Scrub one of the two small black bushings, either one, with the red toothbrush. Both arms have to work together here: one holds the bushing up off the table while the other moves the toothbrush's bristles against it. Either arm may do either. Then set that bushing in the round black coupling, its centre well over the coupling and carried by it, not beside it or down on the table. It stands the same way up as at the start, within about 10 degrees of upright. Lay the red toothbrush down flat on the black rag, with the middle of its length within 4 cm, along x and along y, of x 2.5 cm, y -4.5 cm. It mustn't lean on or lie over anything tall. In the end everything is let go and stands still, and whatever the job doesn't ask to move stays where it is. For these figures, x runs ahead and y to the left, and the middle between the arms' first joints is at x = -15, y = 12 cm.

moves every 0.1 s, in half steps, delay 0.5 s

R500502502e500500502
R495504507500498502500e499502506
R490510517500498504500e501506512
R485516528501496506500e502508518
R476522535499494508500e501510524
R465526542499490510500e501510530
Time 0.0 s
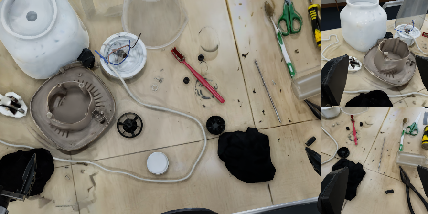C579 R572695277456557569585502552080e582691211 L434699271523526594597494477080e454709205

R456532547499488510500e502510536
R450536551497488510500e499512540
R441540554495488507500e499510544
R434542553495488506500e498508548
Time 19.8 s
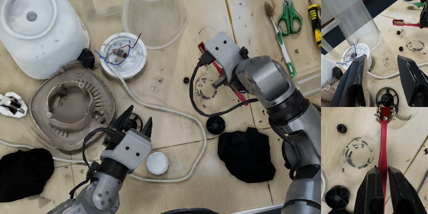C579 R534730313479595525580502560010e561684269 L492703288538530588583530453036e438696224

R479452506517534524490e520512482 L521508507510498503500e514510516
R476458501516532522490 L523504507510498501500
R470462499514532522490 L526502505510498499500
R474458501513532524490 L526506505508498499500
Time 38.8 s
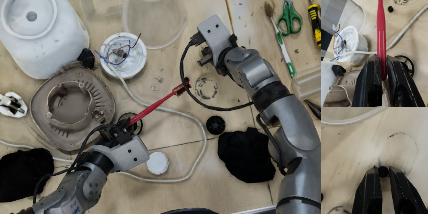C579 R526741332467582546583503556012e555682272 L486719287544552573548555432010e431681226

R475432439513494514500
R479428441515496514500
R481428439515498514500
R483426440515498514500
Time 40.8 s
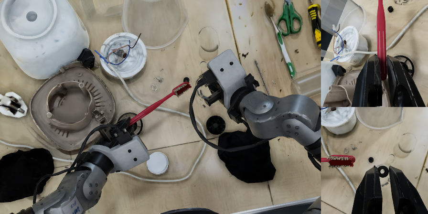C579 R524713309458572556582504557012e578681259 L486719287544552573548555432010e432681226

L537502524
L534506522
L534502518
L532496516
L529490509
L524488505
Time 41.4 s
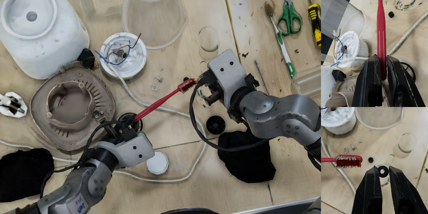C579 R524713309458572556582504557012e578681259 L489718289545551574548556432010e433684229

L518486500
L512484501
L515488506
L523490513
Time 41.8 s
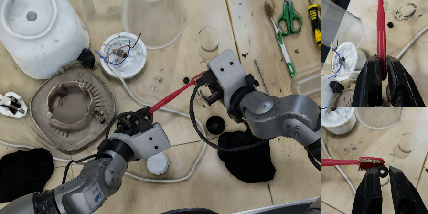C579 R524713309458572556582504557012e578681259 L496717292544552573548555432010e438689236

L511492507
L496494498504502496491
L487494488504504496491
L487492486504504496491
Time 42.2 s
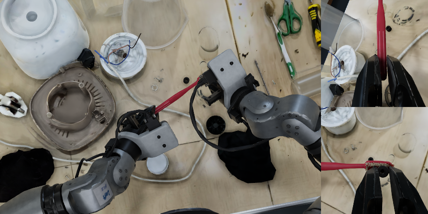C579 R524713309458572556582504557012e578681259 L498716292543554573547555431010e440691240

L502490498504504496491
L515490510505504494491
L524492517504504496491
L528492519506502497491
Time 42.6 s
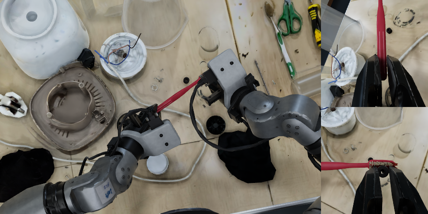C579 R524713309458572556582504557012e578681259 L498716292543553573548555431010e441691240

L511494509506502497491
L496494500506502497491e487486492
L485492492506502499491e478478481
L487494486
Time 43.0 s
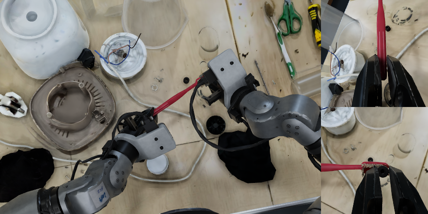C579 R524713309458572556582503557012e578681259 L498716291545553572548554431010e439690238

L505494494502504496491
L515496506502504496491
L525496513503504494491
L526494517504504496491
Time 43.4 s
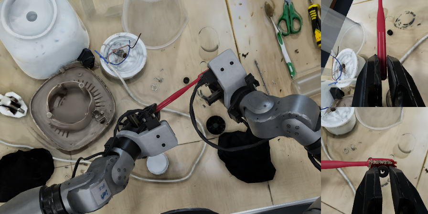C579 R524713309458572556582504557012e578681259 L498716292545551573548555432010e439690239

L511494507504504496491
L498494498504504498491
L485494490
L487492486504504496491
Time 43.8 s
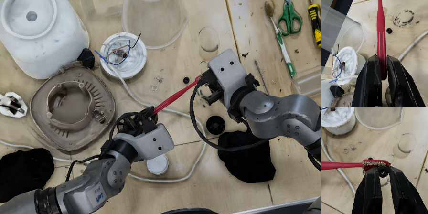C579 R524713309458572556582503557012e578681259 L498716292547550573548555431010e438688238

L500490498504504496491
L515488510506504497491
L524492517506502497491
L528492519506502497491
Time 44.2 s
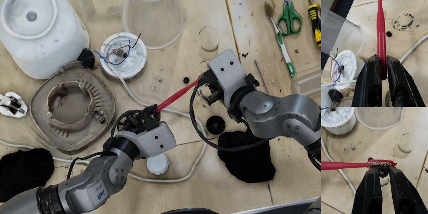C579 R524713309458572556582504557012e578681259 L498716292548549572548554431010e438688238

L511494509504502496491
L494492499
L485492490504504498491
L485490488506504497491
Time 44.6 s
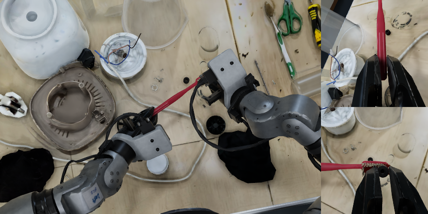C579 R524713309458572556582503557012e578681259 L498716291550548572548554431010e437688236

L500490500506504497491
L517490508506504497491
L526490517506504497491
L526494517504502498491
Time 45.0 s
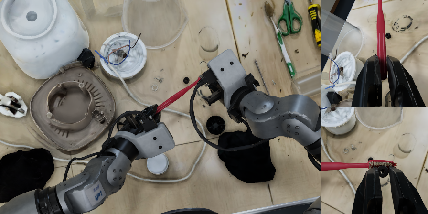C579 R524713309458572556582504557012e578681259 L499716292551547572548554431010e437688237

L511492507504502496491
L496494496
L485494490504502498491
L489490493506504499491
